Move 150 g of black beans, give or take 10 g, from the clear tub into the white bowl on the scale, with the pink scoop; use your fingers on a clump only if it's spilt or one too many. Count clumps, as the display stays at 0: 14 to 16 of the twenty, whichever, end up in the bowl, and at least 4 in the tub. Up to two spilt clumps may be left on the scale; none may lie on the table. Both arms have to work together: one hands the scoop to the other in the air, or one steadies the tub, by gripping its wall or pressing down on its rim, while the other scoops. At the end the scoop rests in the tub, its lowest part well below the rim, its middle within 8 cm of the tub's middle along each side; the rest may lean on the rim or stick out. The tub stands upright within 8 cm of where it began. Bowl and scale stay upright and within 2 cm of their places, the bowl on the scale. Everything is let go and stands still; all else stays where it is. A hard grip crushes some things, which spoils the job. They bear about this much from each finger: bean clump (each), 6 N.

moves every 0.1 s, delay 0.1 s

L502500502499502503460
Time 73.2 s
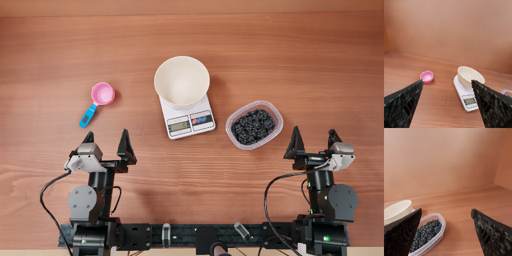C571 R571673308502503600598518497092 L445673309503506600598478498092

L504501504499504506460
L503502509496505510471
L499502513495504513489
L494502518493504516495
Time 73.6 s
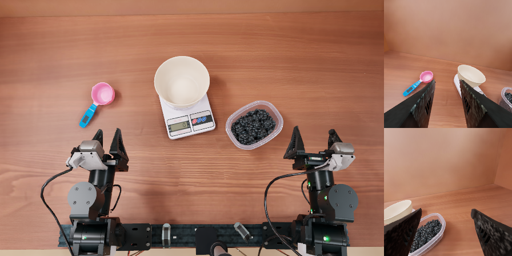C571 R571673308502503600598518497092 L445676311505512599599483497042

L492496521494504518500
L491492525493505520500
L491493527492506522500
L487494532491507525500
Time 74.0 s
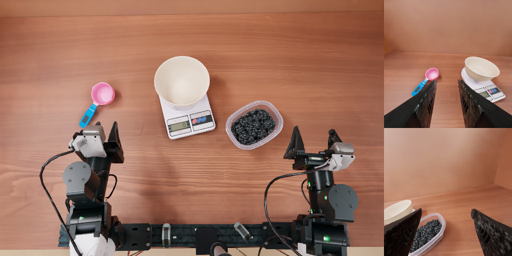C571 R571673308502503600598518497092 L442679318504526597600499496042

L485494535491508527500
L482496540488510530500
L480497543487512532500
L478501545484516533500
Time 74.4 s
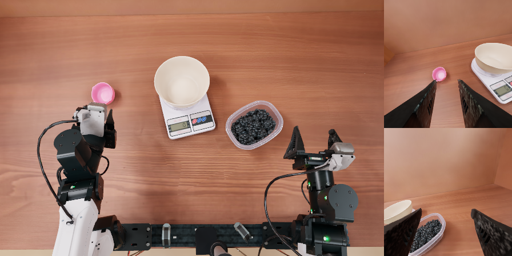C571 R571673308502503600598518497092 L436683330502544590597522487042

L477505545481519534500
L478505545481523532500
L479506545481526531500
L481508542482529527500
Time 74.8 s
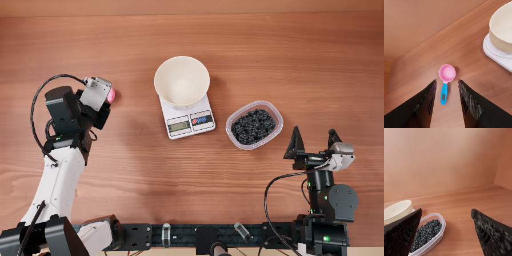C571 R571673308502503600598518497092 L431689341502566575585539463042

L482510540482531525500
L484511536483532521500
L486512534484534517500
L486515529485534513500
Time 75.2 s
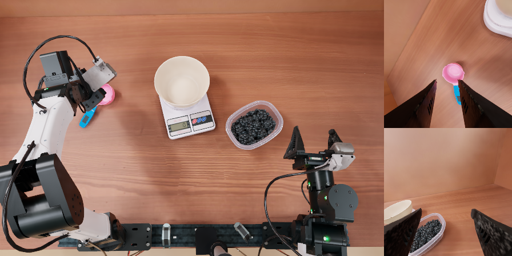C571 R571673308502503600598518497092 L427697352507587549557537427042

L487517527485533510500
L489521522487529506500
L491524520490525503500
L492522514493517501500
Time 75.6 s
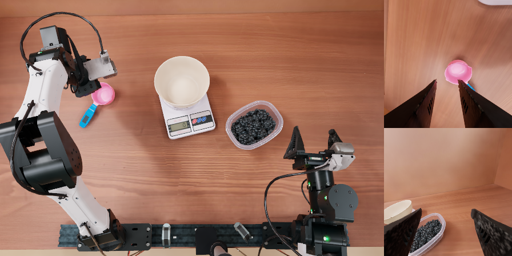C571 R571673308502503600598518497092 L423704358512595528531523408042

L494519511496510499500
L496510508499505499500
L497503506500503499500
L497500505
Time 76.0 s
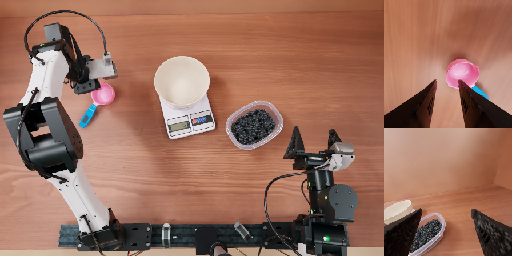C571 R571673308502503600598518497092 L422709359514597522524519405042

L497500505
L497502504
L498503503
L498502503
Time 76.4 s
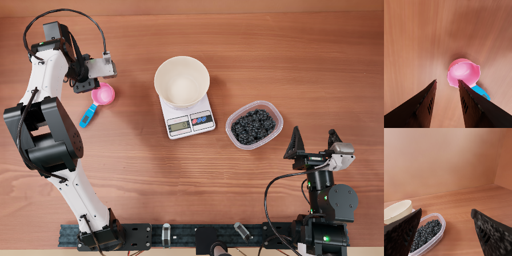C571 R571673308502503600598518497092 L422709360514596522523519404042

L500501502
hold
hold
hold
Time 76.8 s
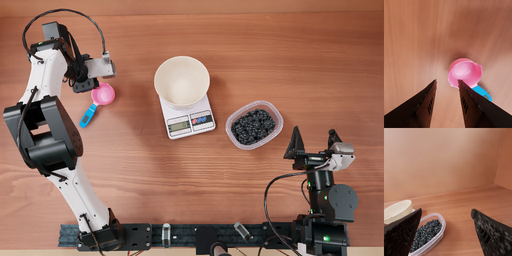C571 R571673308502503600598518497092 L422709361515596523522519404042

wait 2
L500505501
L501509502500501500500
L502517502500502500500
L503523504
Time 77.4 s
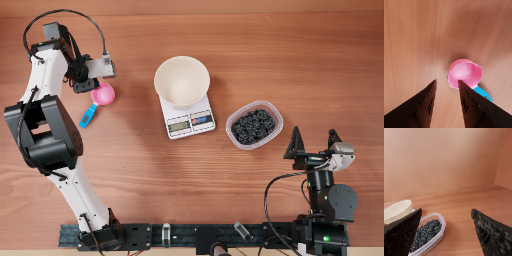C571 R571673308502503600598518497092 L422711361515596522522519404042

L505524502
L507524497
L507518495
L506512495
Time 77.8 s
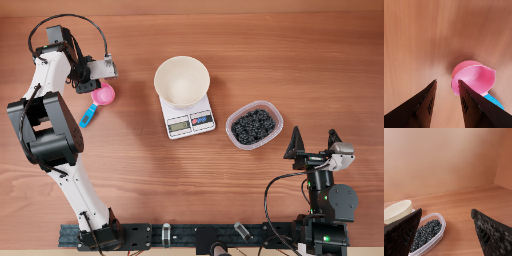C571 R571673308502503600598518497092 L421716363515596523522520404042

L505509495
L505508495
L506508495
L504505496
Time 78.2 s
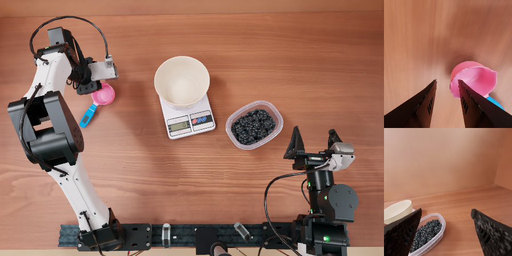C571 R571673308502503600598518497092 L422717362515596523522519404042

L503503498
L503501500
L502500500
L502499501
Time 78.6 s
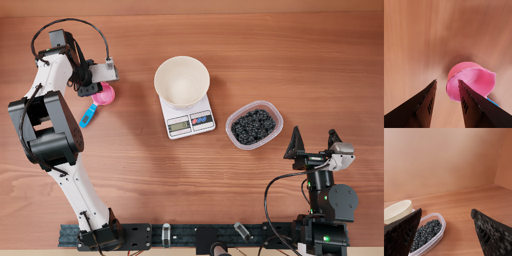C571 R571673308502503600598518497092 L422718362516596522522519404042

hold
hold
hold
hold
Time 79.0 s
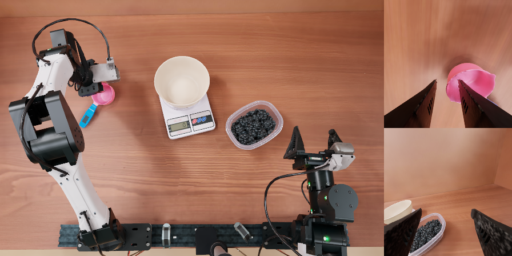C571 R571673308502503600598518497092 L422718362516596522521519404042

hold
L499499500501500500460
L500499500501501500460
L500500500500500500484
L500500499500501500495
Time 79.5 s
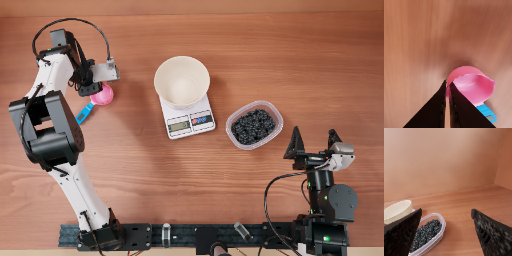C571 R571673308502503600598518497092 L422718362516596522521519404006

hold
hold
R493498500499495494500 L503491499500497498496
R486496500497490488500 L506482499500494496496
R479490500494484481500 L512463497499484492496
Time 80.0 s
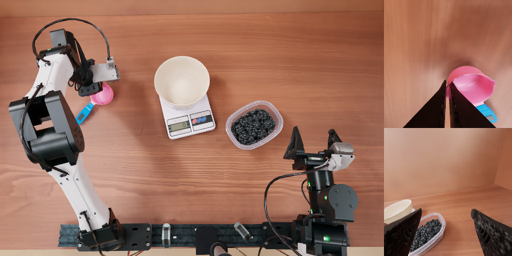C571 R570674308499506600599515500092 L423718361516596522522518404005

R475479500494481477500 L517444497499475488496
R473468500496478474500 L525426499501464485496
R472467500496476472500 L530417501503456482496
R471469500496474472500 L538422495500450478496
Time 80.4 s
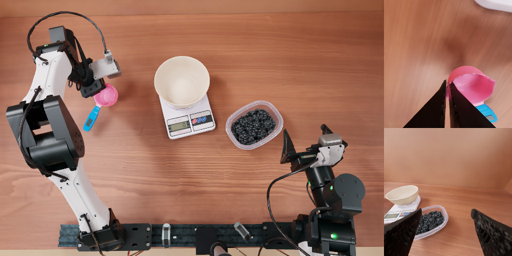C571 R564671308485518597599497516092 L428708357522596519545508411005

R471469500497473473500 L545433486495448475496
R469469500499471474474 L553449475489448472496
R468469500501470475474 L558458470486449470496
R465470499503468476488 L561464467483451470496
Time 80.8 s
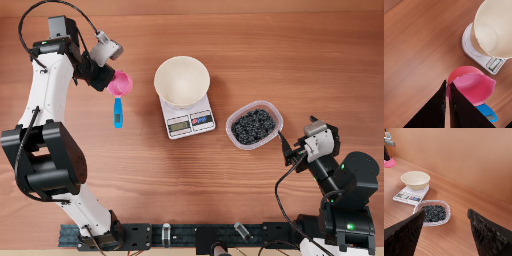C571 R555664308466537586586475545066 L445688351532591527583487446005

R464471499504467477500 L562466466482452471496
R463472498505466479500 L562472467480454472496
R463473498505465480500 L562476467479455473496
R465475500504468482500 L560482467478458475496
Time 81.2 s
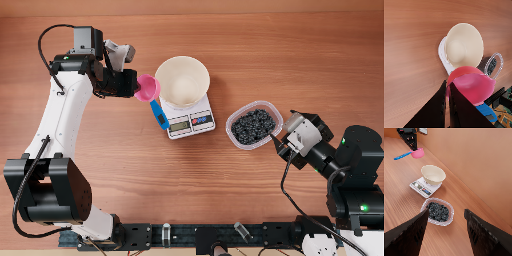C571 R546660308451548573564463568066 L463682341542587526590461483005

R467477502504471484500 L559487467478460478496
R466478502503477489500 L557490468481468482496
R465479500502481493500 L555492468484474484496
R468481498503486496500 L542492475490484489496
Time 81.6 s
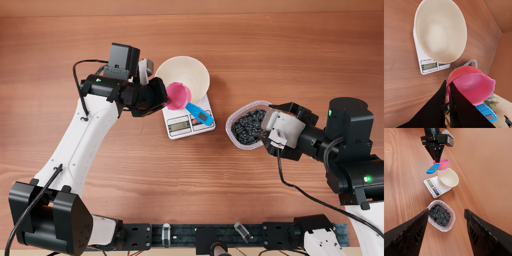C571 R534655308439559553533458585066 L487680329552582524579443522005

R474483497504489498500 L529492480494491493496
R485487498504494499500 L513492491498494496496
R492489501503497500500 L504492497500495498496
R496491502 L500492501502496499496
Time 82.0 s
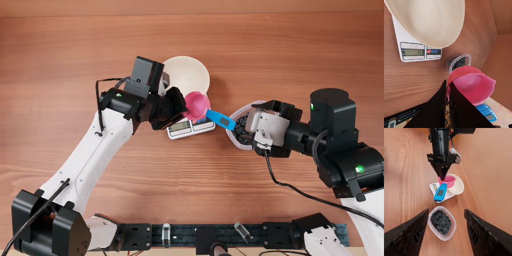C571 R528653307436560548525457587066 L494680324555580521574441531005

R497491502 L499492501503497499496
R497490502503499500500 L499491501503498500496
R497490502503499500500 L499491501503498500496
R498493501 L499492502503498500496
